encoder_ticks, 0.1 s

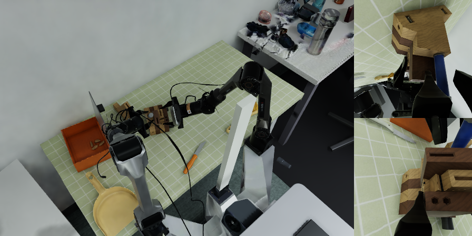R joints 33 103 -38 -13 -31 -35, 347 -37 91, 64 56 -52, 75 -33 57, 64. L joints -14 105 -56 -87 50 -16, 357 45 138, 25 -84 -48, 84 -6 54, 38. Camera -321 443 1147, 47 -39 -79, -64 -77 0
2428,3217,1621,1895,1696,1653,64,1888,3246,1406,1054,2621,1870,38

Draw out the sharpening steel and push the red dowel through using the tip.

2428,3217,1621,1895,1696,1653,53,1886,3248,1401,1045,2638,1881,5
